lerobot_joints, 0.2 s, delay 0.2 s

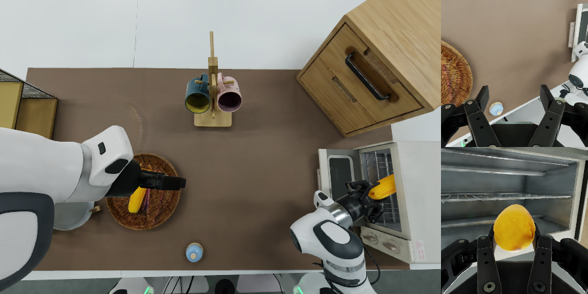R joints 10 -3 6 -157 -92 100 -28, 435 -520 139, 40 -91 -12, 92 40 0, 47. L joints -39 -8 19 -112 -28 106 -1, 477 131 297, -9 -49 -87, -14 -86 50, 75. Camera 486 14 758, 16 -1 -99, -1 -100 1
{"right_j1.pos": 9.8, "right_j2.pos": -3.1, "right_j3.pos": 5.7, "right_j4.pos": -156.9, "right_j5.pos": -92.5, "right_j6.pos": 99.7, "right_j7.pos": -27.7, "right_grip.pos": 54, "left_j1.pos": -38.8, "left_j2.pos": -7.6, "left_j3.pos": 18.7, "left_j4.pos": -111.6, "left_j5.pos": -27.8, "left_j6.pos": 105.6, "left_j7.pos": -1.0, "left_grip.pos": 86}

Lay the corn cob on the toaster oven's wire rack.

{"right_j1.pos": 4.3, "right_j2.pos": -5.4, "right_j3.pos": 0.1, "right_j4.pos": -160.5, "right_j5.pos": -108.2, "right_j6.pos": 106.5, "right_j7.pos": -25.0, "right_grip.pos": 8, "left_j1.pos": -38.8, "left_j2.pos": -7.6, "left_j3.pos": 18.7, "left_j4.pos": -111.6, "left_j5.pos": -27.8, "left_j6.pos": 105.6, "left_j7.pos": -1.0, "left_grip.pos": 86}
